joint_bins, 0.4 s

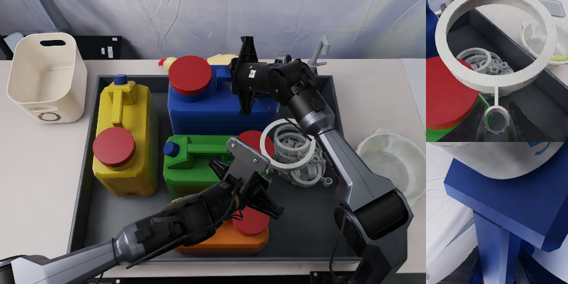R joints 26 111 -109 9 51 105, 467 -39 291, 58 39 -71, -78 2 -62, 25. L joints -66 87 -74 24 33 -41, 220 -90 299, 51 -62 -59, -69 -71 14, 18. Camera 2 23 920, 42 -2 -91, -2 -100 1

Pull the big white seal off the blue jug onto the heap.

128 128 128 128 128 128 0 110 163 112 181 123 57 0
